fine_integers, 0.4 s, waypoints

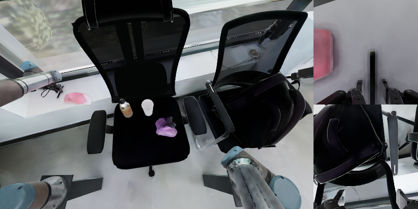R 375 -572 600, 48 -2 -88, 0 100 -2, 88. L 732 818 20, 0 0 -100, 5 100 0, 36. Camera 88 -30 950, 47 -2 -88, -3 -100 0
37501,-57195,60034,-30,26411,-327,8758,73195,81763,1998,729,31404,-51,3591

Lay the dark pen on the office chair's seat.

37501,-57196,60037,-30,26411,-327,8760,73458,81920,1205,734,31419,-38,3605
